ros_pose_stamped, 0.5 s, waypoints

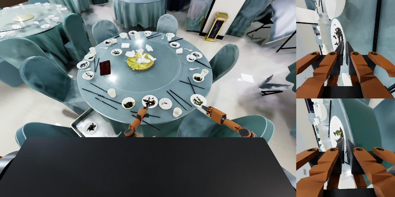R 460 -482 59, 80 22 -56, -54 -13 -83, 4. L 456 2 56, 77 -31 -55, -51 21 -83, 5. Base. Camera 58 -1 823, 54 -1 -84, 0 -100 1
right_pose: {position: {x: 0.4602, y: -0.4823, z: 0.0589}, orientation: {x: -0.698, y: 0.540, z: -0.283, w: 0.375}}
right_gripper: {position: 0.0044}
left_pose: {position: {x: 0.4555, y: 0.0017, z: 0.0561}, orientation: {x: -0.493, y: 0.730, z: -0.393, w: 0.264}}
left_gripper: {position: 0.0049}
base: {forward: 0.0000, left: 0.0000, turn_left: 0.000}

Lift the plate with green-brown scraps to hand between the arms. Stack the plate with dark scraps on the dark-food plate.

right_pose: {position: {x: 0.4600, y: -0.4838, z: 0.0899}, orientation: {x: -0.699, y: 0.539, z: -0.285, w: 0.374}}
right_gripper: {position: 0.0000}
left_pose: {position: {x: 0.4557, y: 0.0017, z: 0.0867}, orientation: {x: -0.492, y: 0.730, z: -0.393, w: 0.264}}
left_gripper: {position: 0.0000}
